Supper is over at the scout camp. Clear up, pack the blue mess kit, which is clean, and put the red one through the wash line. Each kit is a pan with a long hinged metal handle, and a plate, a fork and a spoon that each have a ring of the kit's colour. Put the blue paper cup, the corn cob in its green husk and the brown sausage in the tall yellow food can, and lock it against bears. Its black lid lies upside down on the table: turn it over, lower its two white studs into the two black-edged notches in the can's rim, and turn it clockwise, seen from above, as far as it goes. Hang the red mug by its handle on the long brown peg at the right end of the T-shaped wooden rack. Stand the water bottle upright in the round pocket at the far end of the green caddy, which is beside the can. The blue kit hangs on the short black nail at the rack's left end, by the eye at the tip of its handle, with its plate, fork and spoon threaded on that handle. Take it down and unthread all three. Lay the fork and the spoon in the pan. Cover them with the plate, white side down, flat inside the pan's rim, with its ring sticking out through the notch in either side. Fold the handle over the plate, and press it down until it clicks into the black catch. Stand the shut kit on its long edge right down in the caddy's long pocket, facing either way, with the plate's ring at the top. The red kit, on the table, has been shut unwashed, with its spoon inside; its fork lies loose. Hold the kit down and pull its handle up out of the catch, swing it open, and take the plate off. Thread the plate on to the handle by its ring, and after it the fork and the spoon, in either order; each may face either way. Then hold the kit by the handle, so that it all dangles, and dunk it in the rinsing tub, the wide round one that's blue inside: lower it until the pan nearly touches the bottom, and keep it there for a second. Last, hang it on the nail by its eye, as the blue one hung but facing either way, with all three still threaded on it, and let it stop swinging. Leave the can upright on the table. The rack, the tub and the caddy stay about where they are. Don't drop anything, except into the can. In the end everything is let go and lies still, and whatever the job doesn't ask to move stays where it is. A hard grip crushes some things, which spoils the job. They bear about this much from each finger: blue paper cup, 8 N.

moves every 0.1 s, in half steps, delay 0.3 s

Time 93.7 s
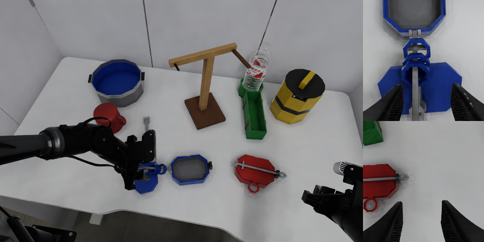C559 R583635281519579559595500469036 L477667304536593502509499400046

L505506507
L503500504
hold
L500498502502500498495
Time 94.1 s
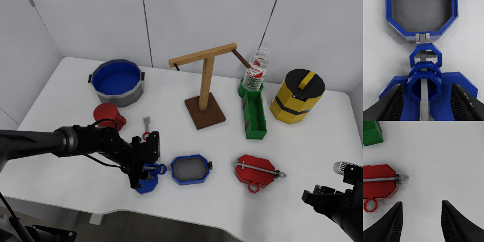C559 R583635281519579559595500469036 L479672306537593504509500400046

L502498502502500498495
L500498502500500500490
L498500500500500500490
L498500500500500500490
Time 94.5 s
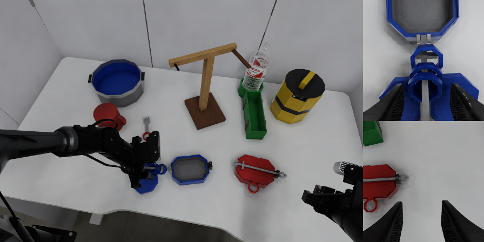C559 R583635281519579559595500469036 L480672306538593504509500400043

L498500500500500500490
L498500500500500500490
L498500500500500500495
L498500500500500500495
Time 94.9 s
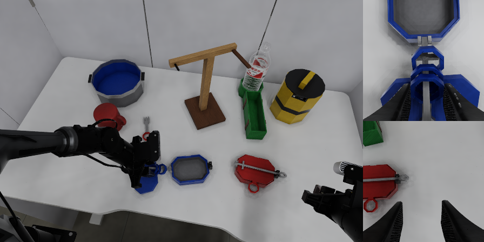C559 R583635281519579559595500469036 L480671307538592504509501400031

L498500500500500500495
L500500500500500500505
hold
hold
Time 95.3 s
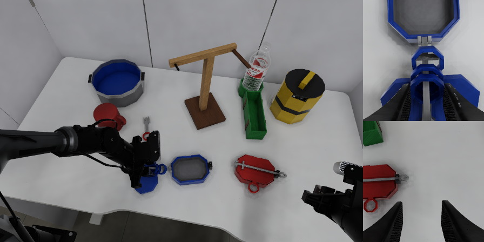C559 R583635281519579559595500469036 L480671307538592504509501400031

L498498498498498502500
L496494499
L494490499499494504500
L494486501499494504500
L490486500495492497500
L485484496490492489500
L479484495485490482500
L474484490480488477500
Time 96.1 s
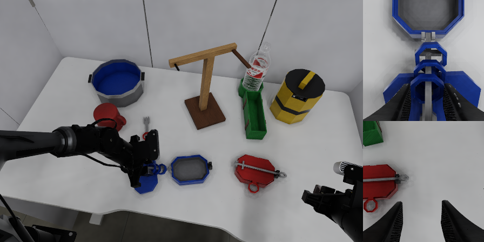C559 R583635281519579559595500469036 L479671307536593505513501401031

L473484486478486475500
L475482486477486473500
L475480486477486471500
L475480486477488469500
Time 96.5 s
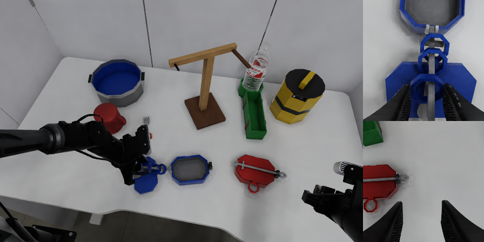C559 R583635281519579559595500469036 L475669307544590501520491402031

L479480485479488471500
L482480487479488471500
L486484488484492478500
L492486487487494482500
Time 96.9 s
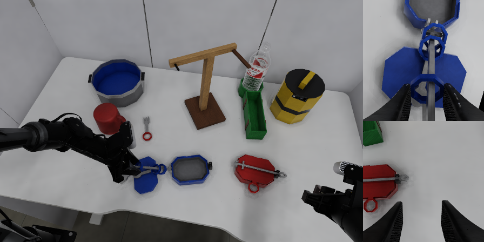C559 R583635281519579559595500469036 L469667306557582496527476407031

L496492488490498489500
L502494489493500493500
L504496489495502495500
L505498491495502497500
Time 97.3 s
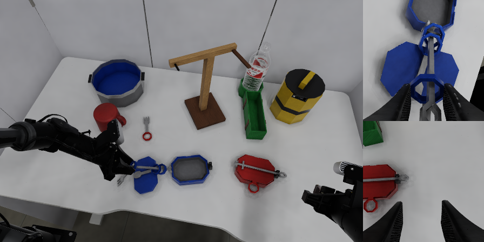C559 R583635281519579559595500469036 L466664306566575494530467411031

L505498491
L505498491
L503500493
L501500494
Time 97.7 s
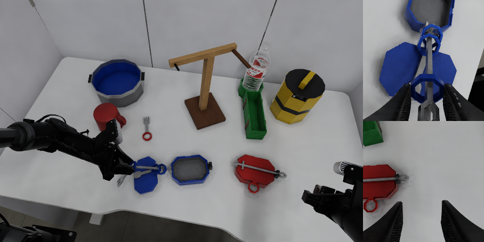C559 R583635281519579559595500469036 L466664305567574493530465411031

hold
hold
hold
hold
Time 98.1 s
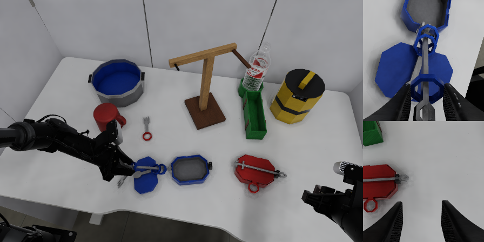C559 R583635281519579559595500469036 L467664304567574492529464411031

L492498503498500498500
L487496504
L478492504
L472490501498502500500
L467486499
L467482497
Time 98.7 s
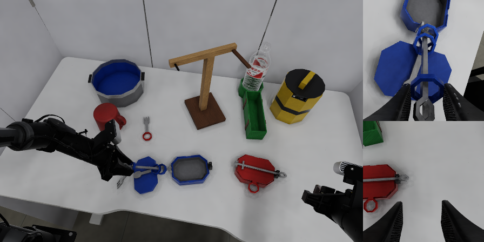C559 R583635281519579559595500469036 L466663304568573491529462412031

L465480498
L463478498
L462476500505504503500
L460474503505504503500
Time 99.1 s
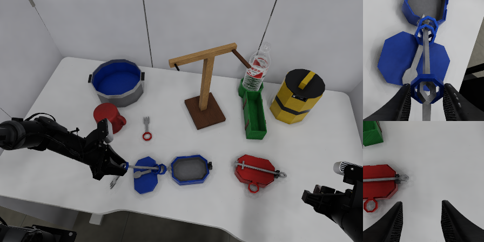C559 R583635281519579559595500469036 L461662304569572490529460413031

L478466528508508511500
L499458553511512516500
L530462568513514520500
L552470570514516522500
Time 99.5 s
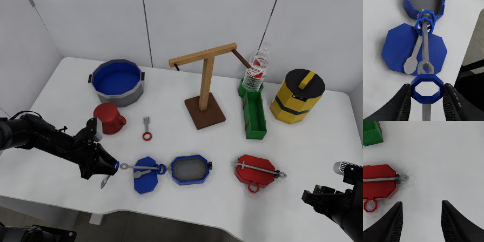C559 R583635281519579559595500469036 L455658304568572489529460413031

L571486561512516522500
L581496558512514522500
L589504550514512522500
L594506543515510520500
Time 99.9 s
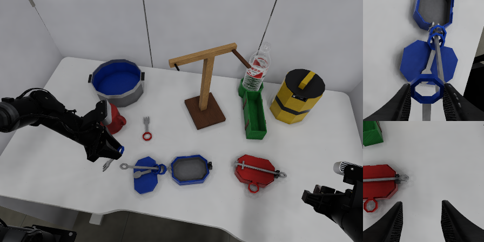C559 R583635281519579559595500469036 L460653313560579488524467409031

L607506535519512519500
L620506529521512519500
L627506521523512516500
L626506513525510516500
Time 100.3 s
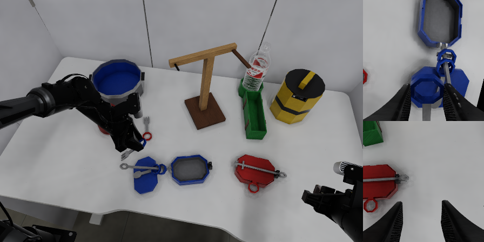C559 R583635281519579559595500469036 L475654319549586486520473406031

L614508505525506514500
L606510501524504512500
L590514495522500511500
L580518491522500509500
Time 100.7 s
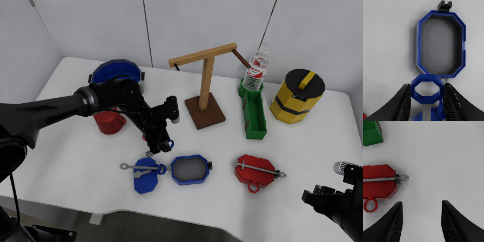C559 R583635281519579559595500469036 L494657319538592489514482403031

L563520488519500507500
L553520487517500505500
L541520489513500504500
L535518492512500502500
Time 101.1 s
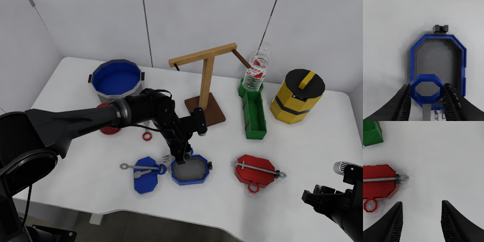C559 R583635281519579559595500469036 L507662316529596495513491401031

L529514493512500500500
L526510496510500498500
L520502501510500496500
L517500503508500497500
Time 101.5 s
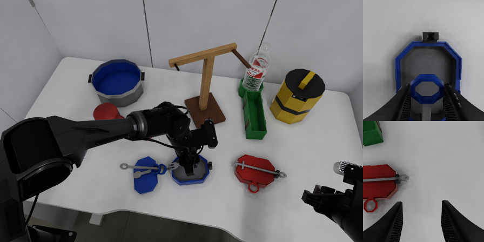C559 R583635281519579559595500469036 L511667311523597498513495401031

L517498505506500497500
L517498505505500495500
L517496503505502495500
L515494504505502495500
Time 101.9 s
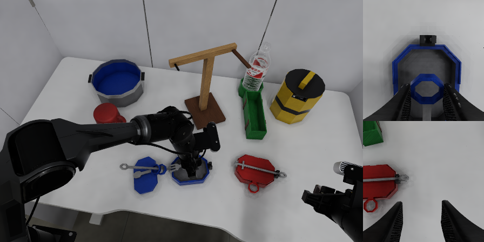C559 R583635281519579559595500469036 L512669311521598500513497401031

L515494504505502495500
L513496504
L507496505
L505496505
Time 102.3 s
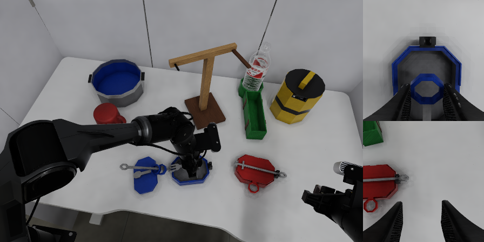C559 R583635281519579559595500469036 L512669311522598501513498401031

L501496504
L498496502
L498496502
L498496502
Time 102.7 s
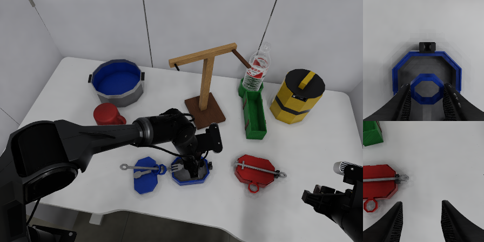C559 R583635281519579559595500469036 L514669311523597502512499401031

L498496502
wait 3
L504512501502498498500
L510526498503498493500
L510538498502498500500
L505548495499500506500
L500550490497500517500
L499542492497500521500
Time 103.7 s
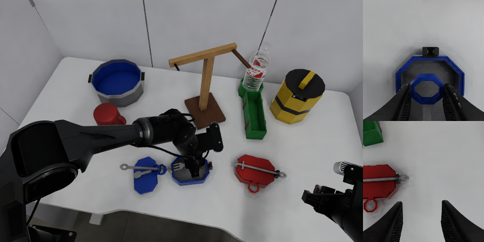C559 R583635281519579559595500469036 L515670312526597504513501401031

L497532492497498521500
L495528493495498521500
L492520491496498515500
L494514491495500509500
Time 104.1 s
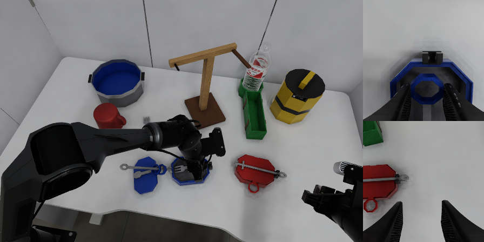C559 R583635281519579559595500469036 L516676312519598504513502401031

L494510491497500505514
L497510492497500505508
L497508492
L497508492
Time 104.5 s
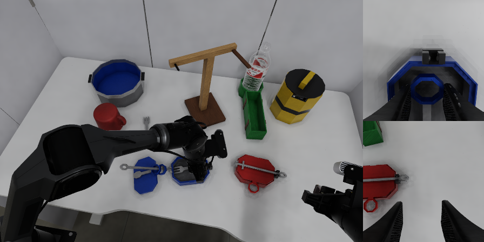C559 R583635281519579559595500469036 L515678312513599503513502401033

L497508492
L497506494
L499504496
hold
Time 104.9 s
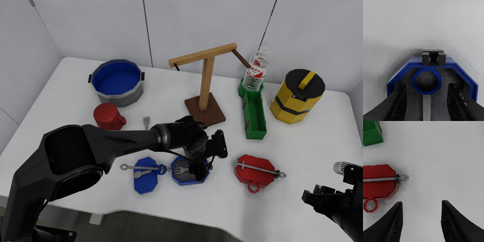C559 R583635281519579559595500469036 L515678312513599503513501401039

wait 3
L496484501
L494466501
L484446499502500498507
L478428500501500494507
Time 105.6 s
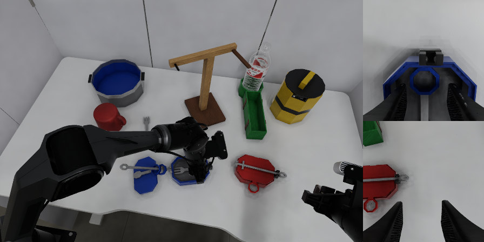C559 R583635281519579559595500469036 L515679311512599503513501401039

L449434496502500489500
L420450493500500486500
L397466491501502482500
L393470493502500477500
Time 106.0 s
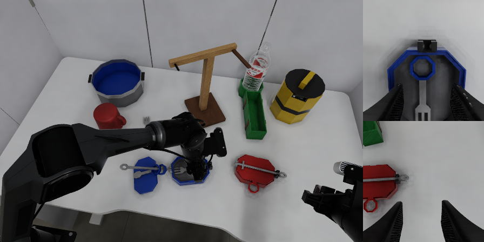C559 R583635281519579559595500469036 L513671310512599503513501401045

L402474494504500477500
L408478495507500479500
L422486497507500481500
L433490497508500485500
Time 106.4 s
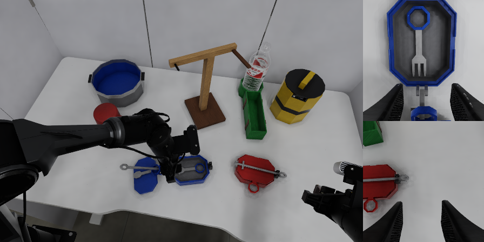C559 R583635281519579559595500469036 L495666307519598501513498401045

L451492500506500489500
L464492500505498491500
L480494503505498493500
L491496506503498495500
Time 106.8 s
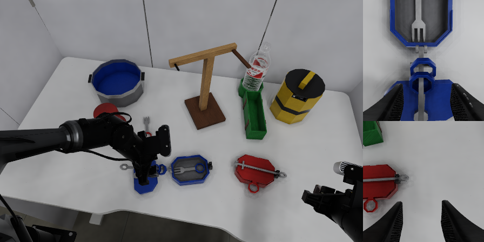C559 R583635281519579559595500469036 L482663305528596502513498401045

L497496507
L497496507
L497496507
L499496506
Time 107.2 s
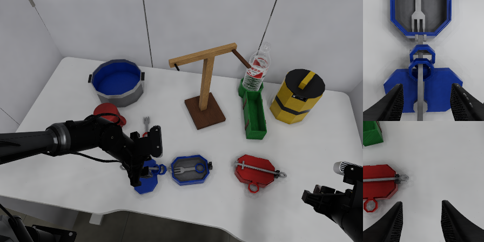C559 R583635281519579559595500469036 L479663305530595503513499401045

L499498504
hold
hold
hold
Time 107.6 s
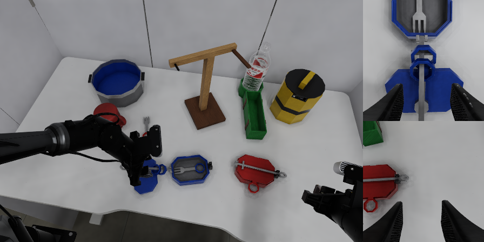C559 R583635281519579559595500469036 L479663305531595503513499401045

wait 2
L504514501502502498500
L509528505505502495500
L513544506505502495500
L515556508
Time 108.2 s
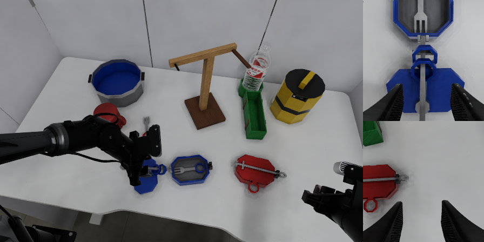C559 R583635281519579559595500469036 L479663305531595504513500401045

L513550506
L512540502
L508524499
L505516495
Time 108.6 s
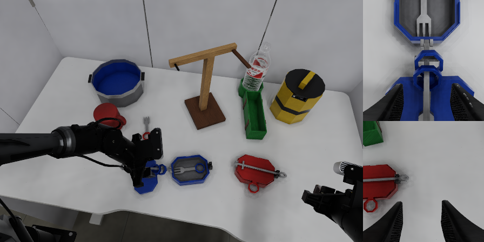C559 R583635281519579559595500469036 L481668307534594507513502401045

L503510493
L503508493
L503508491498502502495
L501508494498502502495
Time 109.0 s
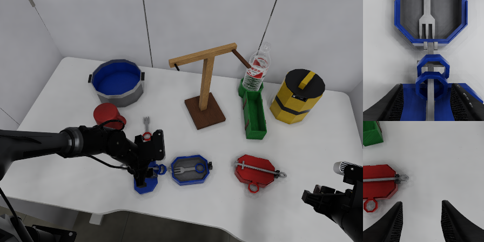C559 R583635281519579559595500469036 L482671308534594507514503401045

L501508494500502502490
L500506498500502502490
L500502498500500502490
L500500500500500500490
